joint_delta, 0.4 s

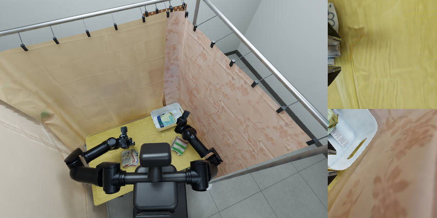R joints -16 -31 33 -101 -79 19 -71, 526 -229 172, 66 -27 -70, -47 -87 -12, 27. L joints -24 66 -58 -116 126 27 59, 316 237 112, 16 -9 -98, 17 -98 12, 39. Camera -88 -40 1470, 49 -1 -87, -2 -100 0

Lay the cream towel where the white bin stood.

R500500500500500500500499 L534570492488493523433501
